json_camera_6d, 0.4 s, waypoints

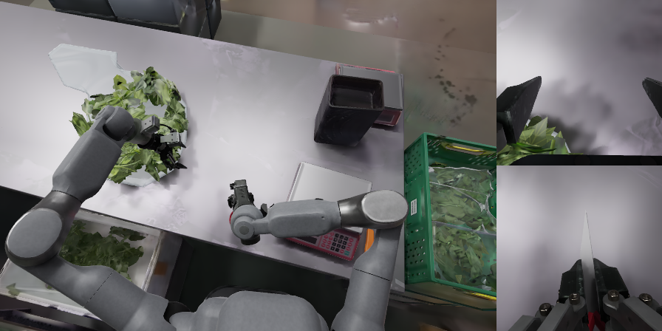R -39 103 1045, -13 -19 97, 98 -19 9, 12. L -236 -30 1008, 50 30 81, 15 89 -43, 88. Camera 1076, 0 -44 -90
{"right": {"position": [-0.039, 0.103, 1.045], "rotation": [-0.171, -0.962, -0.212, 0.977, -0.194, 0.090], "gripper": 0.012}, "left": {"position": [-0.236, -0.030, 1.008], "rotation": [0.854, -0.333, -0.399, 0.149, 0.892, -0.426], "gripper": 0.088}}

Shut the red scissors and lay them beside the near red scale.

{"right": {"position": [0.059, 0.055, 0.989], "rotation": [-0.150, -0.965, -0.216, 0.982, -0.170, 0.077], "gripper": 0.000}, "left": {"position": [-0.236, -0.030, 1.008], "rotation": [0.855, -0.332, -0.399, 0.148, 0.893, -0.425], "gripper": 0.088}}
